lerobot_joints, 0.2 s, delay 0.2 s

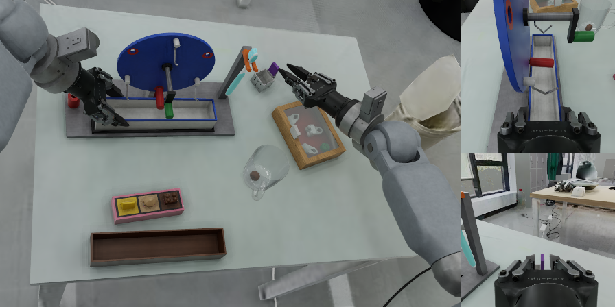R joints -32 55 -3 55 35 -5 -29, 741 -274 85, 81 47 -35, 50 -87 0, 25. L joints 3 -66 45 -34 -25 0 68, 639 82 37, 3 -65 -76, -100 -4 -1, 52. Camera 161 195 880, 40 -33 -86, -13 -94 31
{"right_j1.pos": -32.4, "right_j2.pos": 55.5, "right_j3.pos": -3.0, "right_j4.pos": 54.7, "right_j5.pos": 34.6, "right_j6.pos": -5.0, "right_j7.pos": -28.7, "right_grip.pos": 24, "left_j1.pos": 3.2, "left_j2.pos": -65.8, "left_j3.pos": 45.3, "left_j4.pos": -34.3, "left_j5.pos": -24.7, "left_j6.pos": 0.4, "left_j7.pos": 67.8, "left_grip.pos": 51}

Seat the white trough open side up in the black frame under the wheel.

{"right_j1.pos": -32.4, "right_j2.pos": 55.5, "right_j3.pos": -3.0, "right_j4.pos": 54.7, "right_j5.pos": 34.6, "right_j6.pos": -5.0, "right_j7.pos": -28.7, "right_grip.pos": 24, "left_j1.pos": 3.5, "left_j2.pos": -66.4, "left_j3.pos": 45.4, "left_j4.pos": -33.2, "left_j5.pos": -24.7, "left_j6.pos": -0.2, "left_j7.pos": 67.7, "left_grip.pos": 37}
